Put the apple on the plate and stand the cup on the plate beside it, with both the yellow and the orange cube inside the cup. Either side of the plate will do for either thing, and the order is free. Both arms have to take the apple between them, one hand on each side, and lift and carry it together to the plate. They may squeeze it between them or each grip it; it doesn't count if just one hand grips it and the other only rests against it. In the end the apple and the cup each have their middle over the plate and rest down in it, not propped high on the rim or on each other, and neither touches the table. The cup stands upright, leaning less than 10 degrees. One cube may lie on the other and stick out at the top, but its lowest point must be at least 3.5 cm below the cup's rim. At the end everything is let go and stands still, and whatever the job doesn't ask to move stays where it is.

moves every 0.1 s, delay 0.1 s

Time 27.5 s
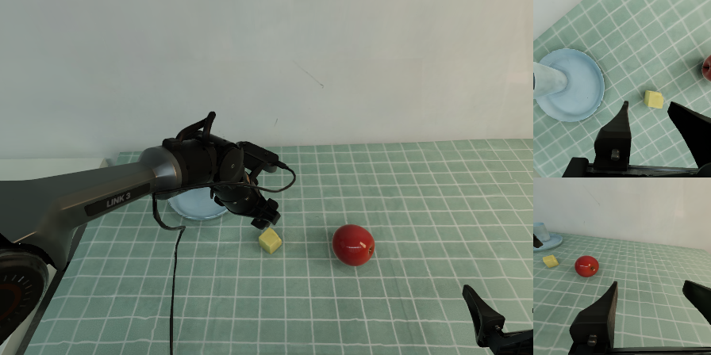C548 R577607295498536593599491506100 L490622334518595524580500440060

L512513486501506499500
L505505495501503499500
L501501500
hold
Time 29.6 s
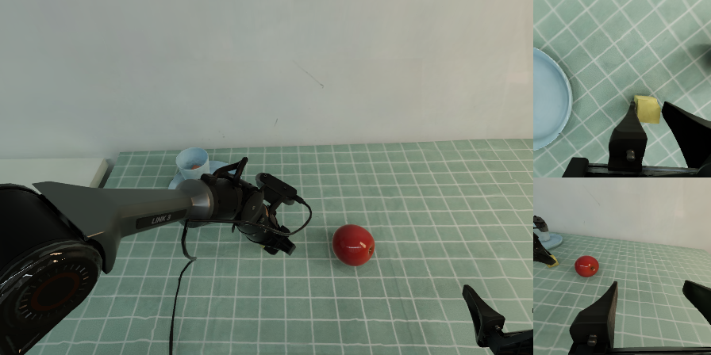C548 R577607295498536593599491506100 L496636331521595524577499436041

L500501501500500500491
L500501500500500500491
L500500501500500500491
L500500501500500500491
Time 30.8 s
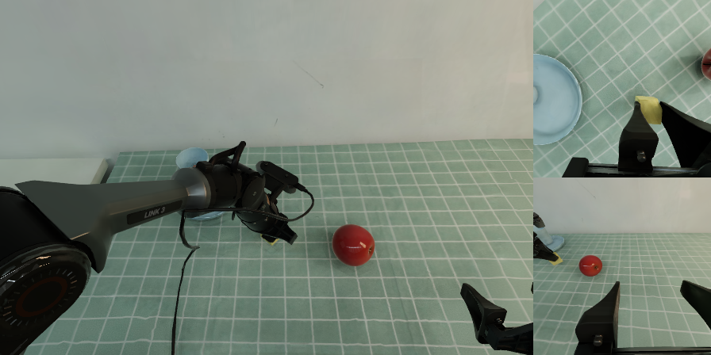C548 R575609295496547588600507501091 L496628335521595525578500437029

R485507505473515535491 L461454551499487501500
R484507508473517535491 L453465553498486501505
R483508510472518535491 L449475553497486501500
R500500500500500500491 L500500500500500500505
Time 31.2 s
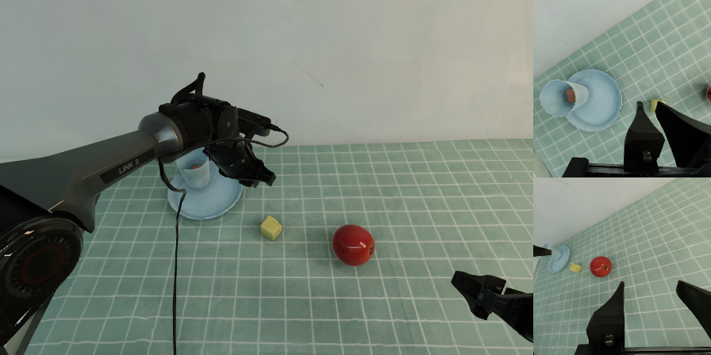C548 R571611297487569571589540478078 L484612354517594530586501449021

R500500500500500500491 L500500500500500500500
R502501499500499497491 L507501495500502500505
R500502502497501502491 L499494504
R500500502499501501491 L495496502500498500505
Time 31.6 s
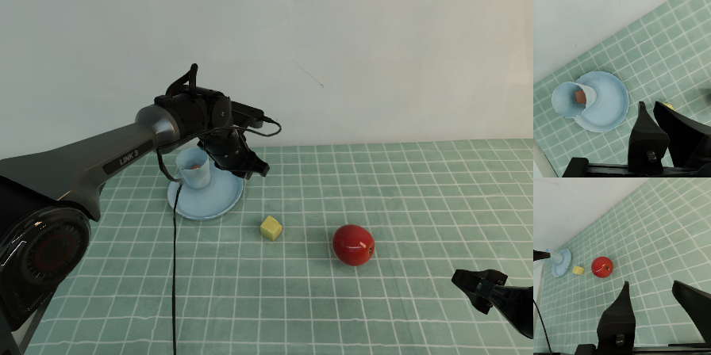C548 R571611297486571569586543474065 L483612356516594531587501450016

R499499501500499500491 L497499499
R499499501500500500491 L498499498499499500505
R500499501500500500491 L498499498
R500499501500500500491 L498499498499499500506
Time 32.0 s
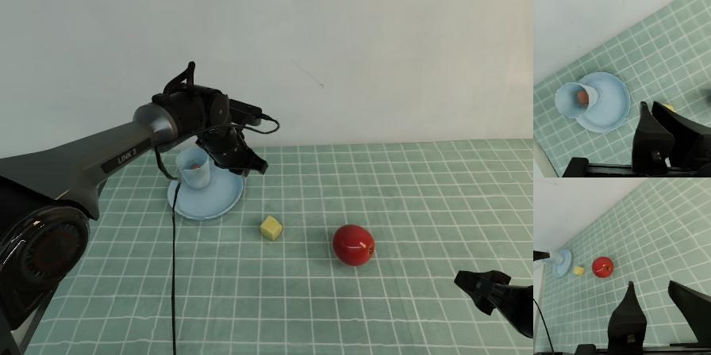C548 R570612297485571569586544473052 L482612356516594531587501450010

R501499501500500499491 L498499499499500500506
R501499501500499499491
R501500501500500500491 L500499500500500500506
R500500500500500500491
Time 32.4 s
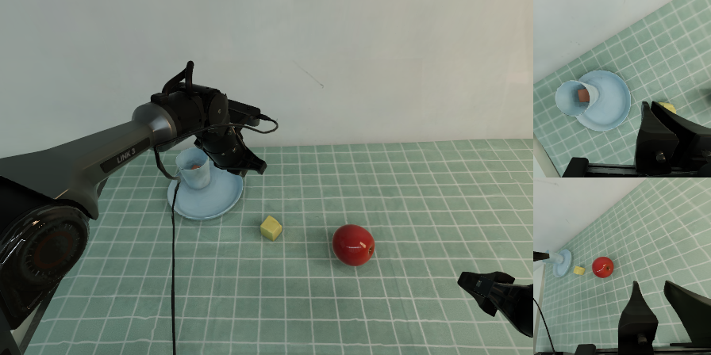C548 R570611297485571569586544473039 L482612356516594530587501451006

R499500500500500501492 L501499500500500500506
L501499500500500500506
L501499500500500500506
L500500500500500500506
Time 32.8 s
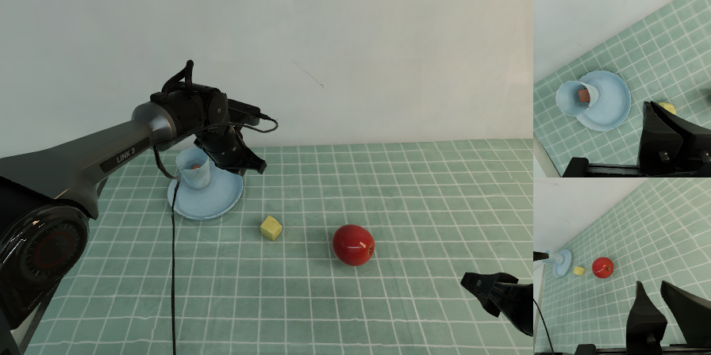C548 R570611298485571569586544474030 L482612356516594530587501451001

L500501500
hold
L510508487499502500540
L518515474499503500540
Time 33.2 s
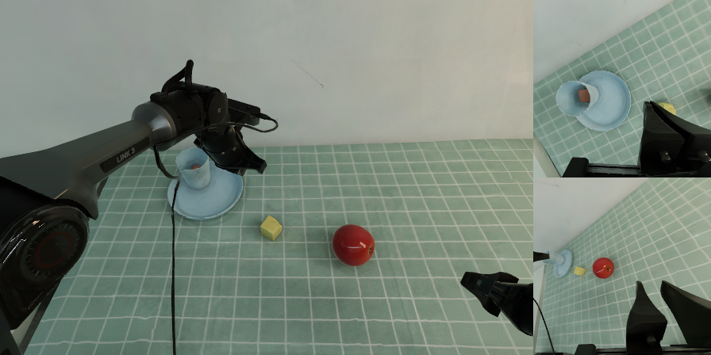C548 R570611298485571569586544474030 L482612356516594530587501451007

L528525458498505500540
L534530449499506499524
L530531456500506499511
L523531467501505499500
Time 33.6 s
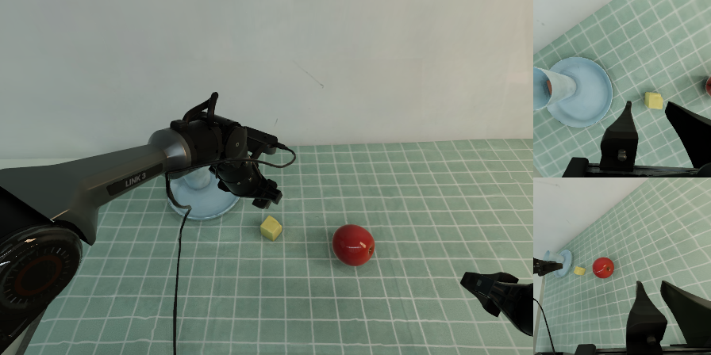C548 R570611298485571569586544474030 L490620342517595525585499447055

L513519484502503499500
L506508495503501499500
L502501500
hold
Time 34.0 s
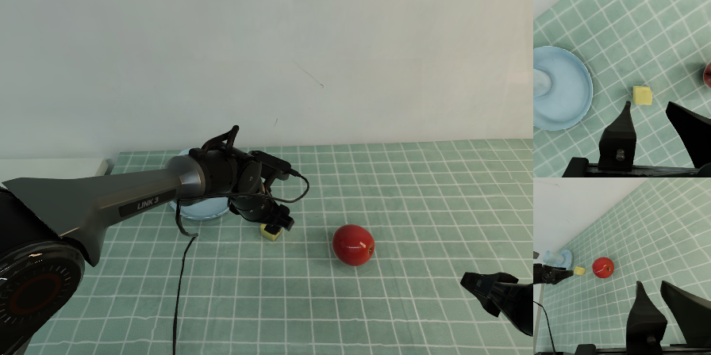C548 R570611298485571569586544474030 L494626336518595524583499445056

hold
hold
hold
hold
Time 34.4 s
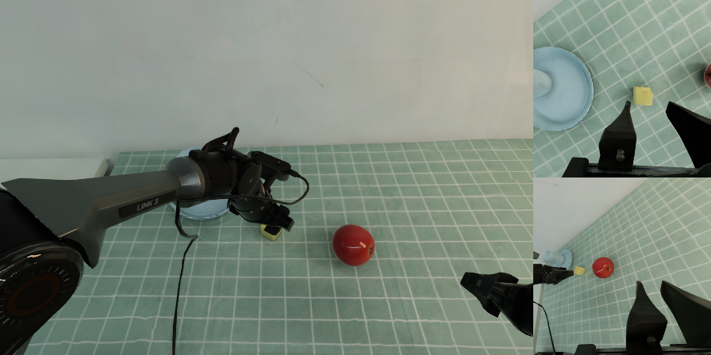C548 R570611298485571569586544474030 L494627336518595525583499444056

hold
hold
hold
L503508502
L506516505500498500500
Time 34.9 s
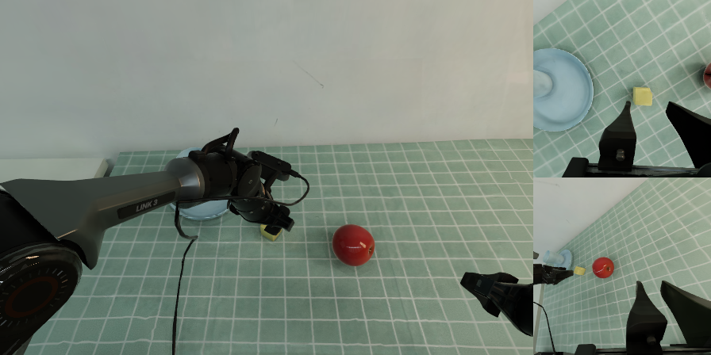C548 R570611298485571569586544474030 L494626336518595526583499444056

L506522506
L506526507
L505523507
L504519506
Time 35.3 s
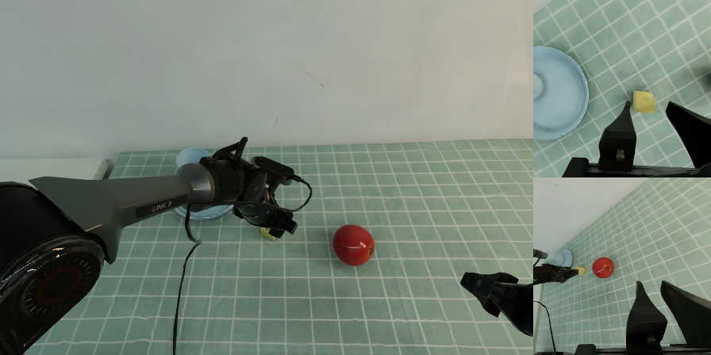C548 R570611298485571569586544474030 L496632337518595527584499446056

L504513505
L503509505
L503506504500500500495
L502505503500500500495
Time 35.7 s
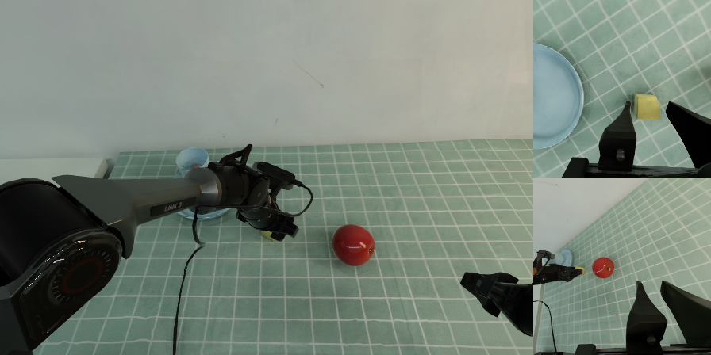C548 R570611298485571569586544474030 L496636338518595526584499446055

L502504503500500500491
L501503503500500500491
L501503502500500500491
L501503502500500500491
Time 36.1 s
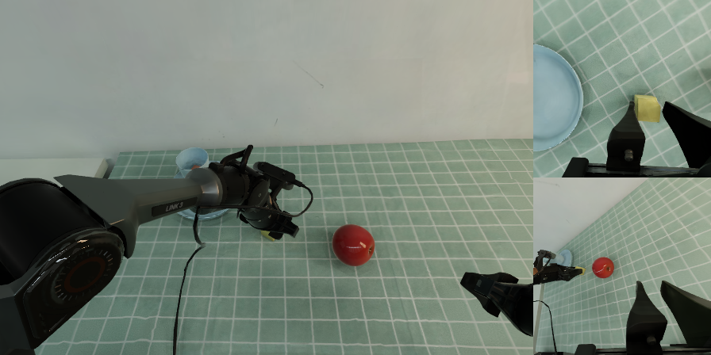C548 R570611298485571569586544474030 L497636338518595527584499446044

L501503502500500500491
L501501501500500500491
L500500501500500500491
L500500500500500500491
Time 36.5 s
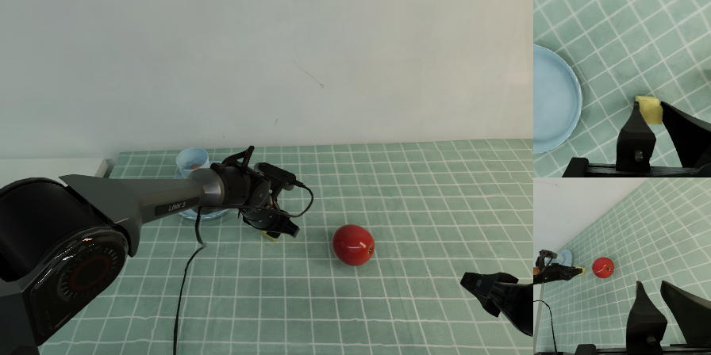C548 R570611298485571569586544474030 L497637339518595527584499446031

L500500500500500500491
L500500500500500500495
L500500500500500500495
R497502502495503506500 L499486501500500500495
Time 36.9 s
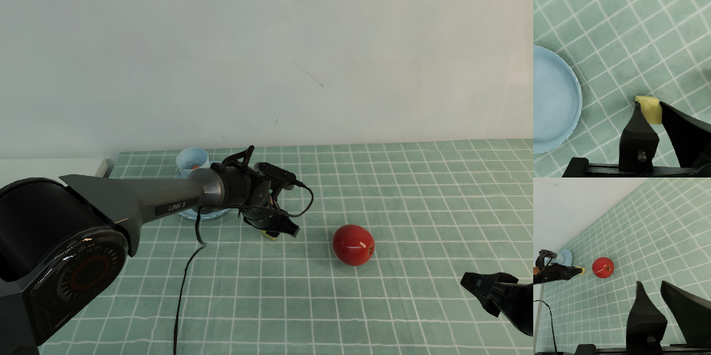C548 R570611298485571569586544474030 L497637339518595527584499446029

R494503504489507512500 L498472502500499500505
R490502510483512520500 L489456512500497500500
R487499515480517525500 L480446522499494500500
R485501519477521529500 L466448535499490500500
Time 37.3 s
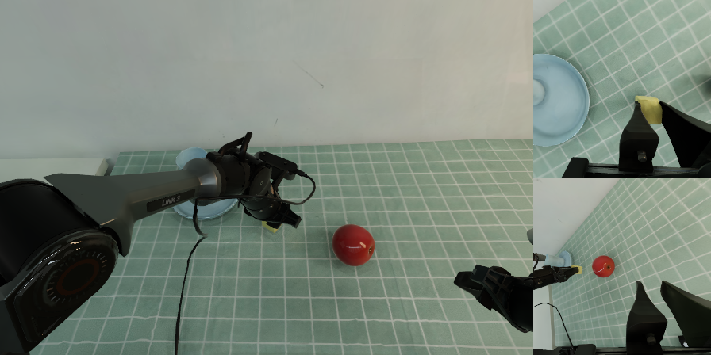C548 R569613299480578560577550460030 L497629342518594528585500447030

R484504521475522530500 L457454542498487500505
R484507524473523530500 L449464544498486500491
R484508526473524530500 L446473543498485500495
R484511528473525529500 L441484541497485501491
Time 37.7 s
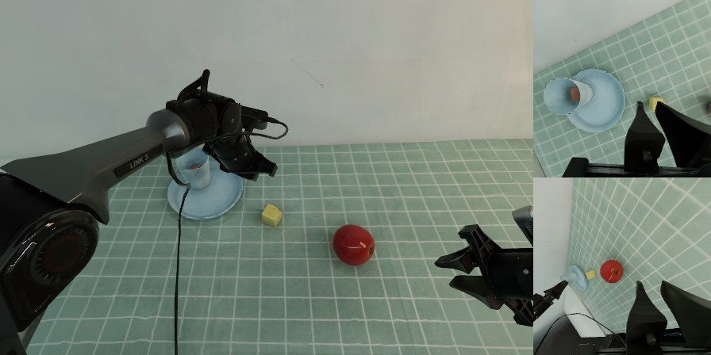C548 R565616306466584541546553429030 L483613358514593533591500459021

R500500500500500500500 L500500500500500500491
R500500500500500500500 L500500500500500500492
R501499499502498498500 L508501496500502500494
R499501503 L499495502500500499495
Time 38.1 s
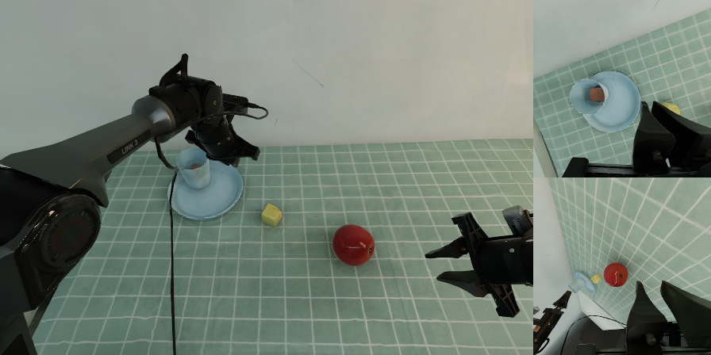C548 R563619308460585535533548419030 L477611363512594533594501465008

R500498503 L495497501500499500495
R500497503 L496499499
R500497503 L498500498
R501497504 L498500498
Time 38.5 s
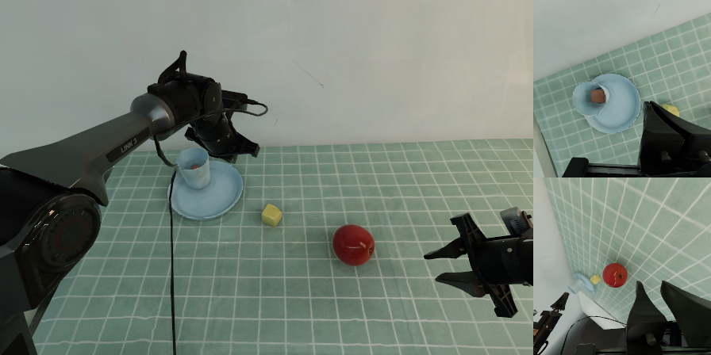C548 R563620308460585534532548418030 L477610364512593534594501465000

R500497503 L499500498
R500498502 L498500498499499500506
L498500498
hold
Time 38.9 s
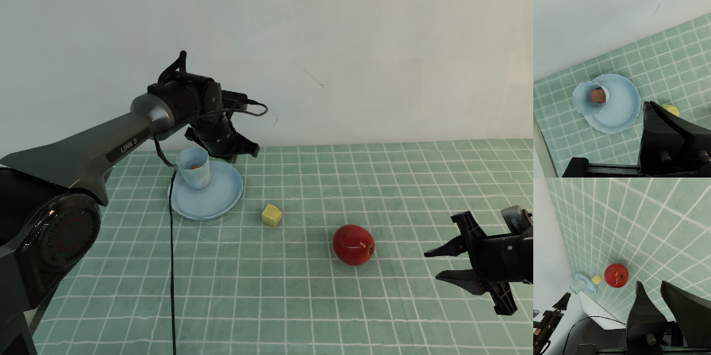C548 R563619309460585534531548418030 L476610364512593534594501465000

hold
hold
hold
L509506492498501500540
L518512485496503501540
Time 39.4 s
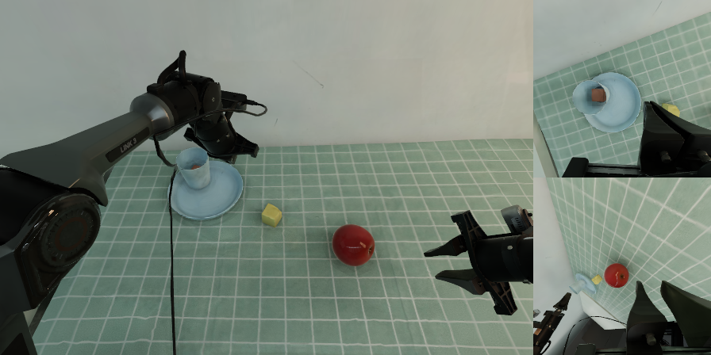C548 R563619309460585535531548418030 L476611364511594533594501466006

L530521473493505502540
L541527464491507502524
L542534459489508503511
L539538458489508504500
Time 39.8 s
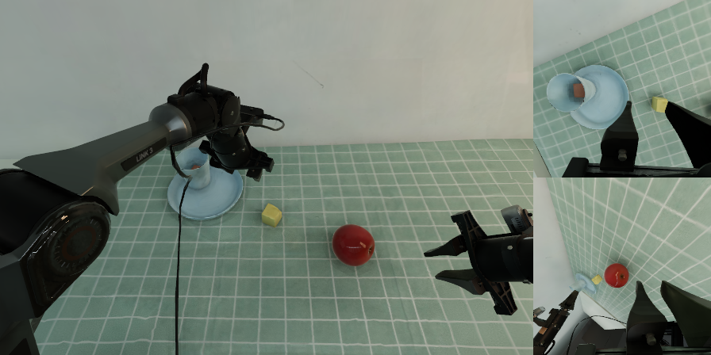C548 R563619309460585535531548418030 L485616356512596527592500461054

L529537467491506504500
L522534475493504504500
L513523487496502502500
L507513495
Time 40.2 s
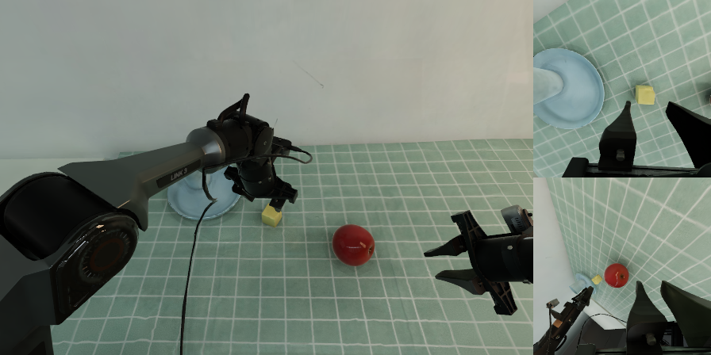C548 R563619309460585535531548418030 L494626345509598516590499455056

L504507499
L504505501
L504504501
L504504501
L503504501
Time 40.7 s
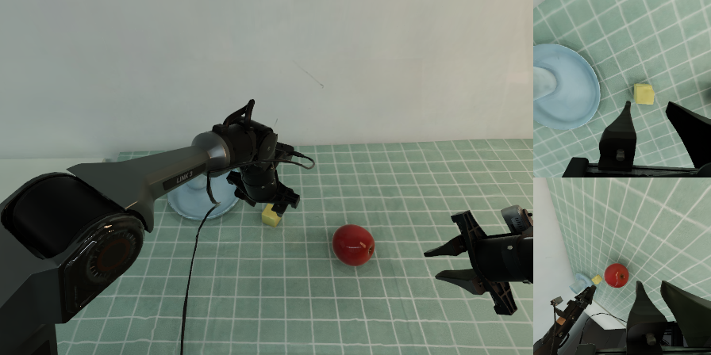C548 R563619309460585535531548418030 L495628344509598515589499455056

L503503500
hold
hold
hold
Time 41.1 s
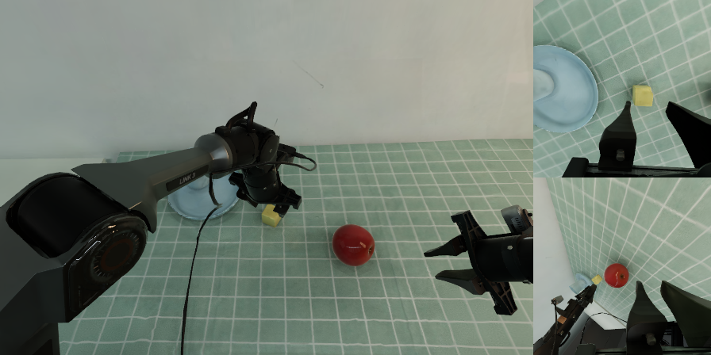C548 R563619309460585535531548418030 L495628344509598516589499455056

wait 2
L500508502500499500500
L501517504501497500500
L502522505
L502524506
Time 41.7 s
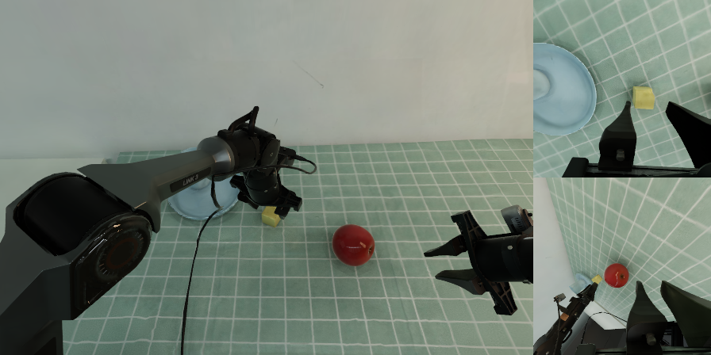C548 R563619309460585535531548418030 L496632345509598516590499457056

L502519505
L501515505
L501510504
L500507503
